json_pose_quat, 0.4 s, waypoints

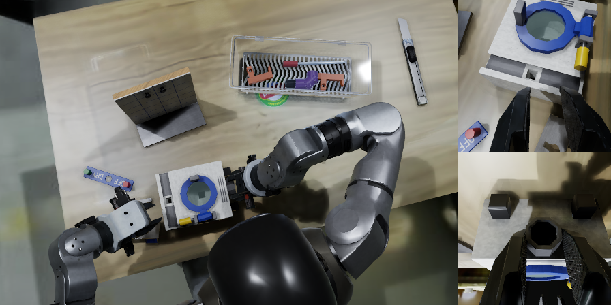R 169 -23 48, 13 49 -86, -97 26 0, 26. L 188 128 95, 2 -73 -69, -100 -2 -1, 23. Camera 100 19 931, 15 -8 -99, -46 -89 0
{"right": {"position": [0.169, -0.023, 0.048], "rotation": [0.207, -0.587, 0.766, 0.159], "gripper": 0.026}, "left": {"position": [0.188, 0.128, 0.095], "rotation": [0.273, 0.654, -0.645, 0.285], "gripper": 0.023}}

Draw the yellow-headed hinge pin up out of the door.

{"right": {"rotation": [0.207, -0.587, 0.766, 0.158], "gripper": 0.000}, "left": {"position": [0.158, 0.112, 0.099], "rotation": [0.303, 0.560, -0.736, 0.227]}}
